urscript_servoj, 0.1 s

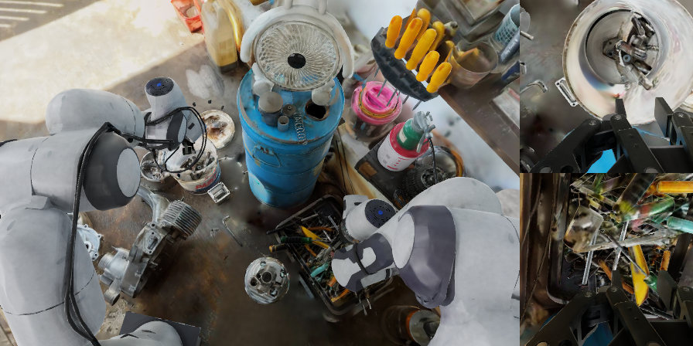R joints -1 40 -1 -143 -32 186 -25, 408 -199 222, 3 4 -100, -82 57 0, 39. L joints 16 45 -7 -110 7 155 74, 603 340 274, 1 -3 -100, 94 34 0, 33. Camera 162 1 1286, 36 9 -93, 20 -98 -1
servoj([-0.0120, 0.7035, -0.0099, -2.4986, -0.5633, 3.2408, -0.4364]) # right
rq_move(142) # right
servoj([0.2782, 0.7837, -0.1182, -1.9184, 0.1214, 2.7062, 1.2905]) # left
rq_move(159) # left

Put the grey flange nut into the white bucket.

rq_move(143) # right
servoj([0.2822, 0.7919, -0.1266, -1.9071, 0.1152, 2.7048, 1.2924]) # left
rq_move(157) # left
